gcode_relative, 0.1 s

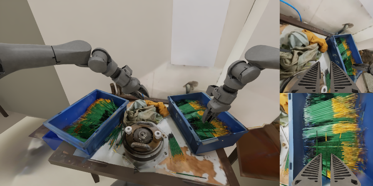R 370 -380 145, 15 3 -99, 16 -99 0, 26. L 445 -11 258, 32 -59 -74, -20 -80 56, 31. Base. Camera -117 26 636, 85 -1 -53, 0 -100 2

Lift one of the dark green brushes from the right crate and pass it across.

T1 G91 G1 X2.6 Y-1.0 Z-3.1 A-0.4 B-0.3 C0.4 S21.3
T2 G91 G1 X0.0 Y0.0 Z0.0 A0.0 B0.0 C0.0 S32.2
